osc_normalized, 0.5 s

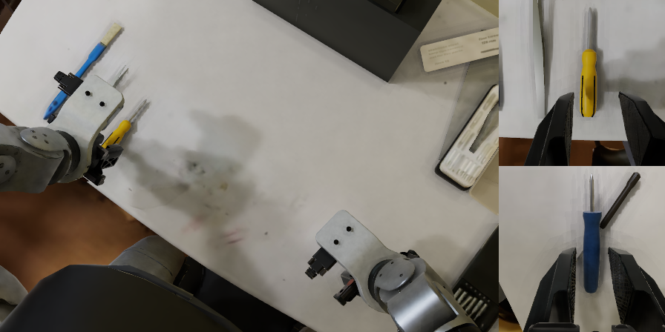R 198 -110 19, 6 25 -97, 97 -25 -1, 22. L 179 232 43, 39 -6 -92, -9 -100 2, 33. Camera 111 -10 845, 16 9 -98, 50 -86 0

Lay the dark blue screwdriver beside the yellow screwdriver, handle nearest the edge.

[0.001, 0.003, -0.008, 0.004, -0.004, -0.001, 1.00, 0.109, -0.135, 0.081, 0.016, -0.055, -0.018, 0.18]
